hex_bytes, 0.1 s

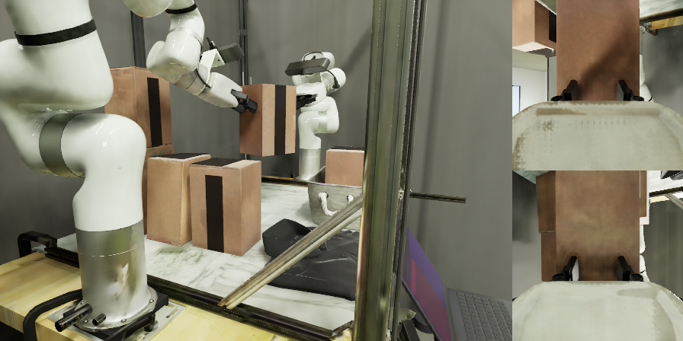R 98 -13 1048, -71 37 -60, 65 -1 -76, 50. L -26 -10 944, 71 40 58, -64 0 77, 51. Camera 330, 0 19 98, 100 0 0

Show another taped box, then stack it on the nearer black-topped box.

79281B82D80777E80A6FA7CC7E67A680277C80570F
